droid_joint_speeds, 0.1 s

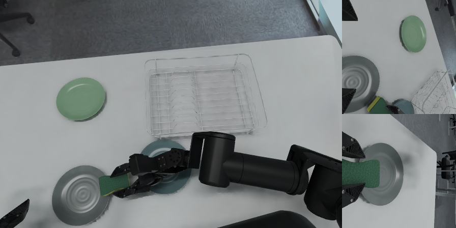R joints -35 -26 70 -110 -23 35 29, 280 197 77, -9 84 -54, 99 10 -1, 46. L joints 62 41 63 -135 36 39 -50, 284 425 191, 58 -41 -71, -57 -82 0, 108. Camera 153 44 819, 41 -6 -91, -15 -99 0

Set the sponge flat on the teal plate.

[-0.06, -0.37, -0.03, 0.02, -0.01, -0.46, 0.40, 0.68, 0.00, 0.00, 0.00, 0.00, 0.00, 0.00, 0.00, 0.00]
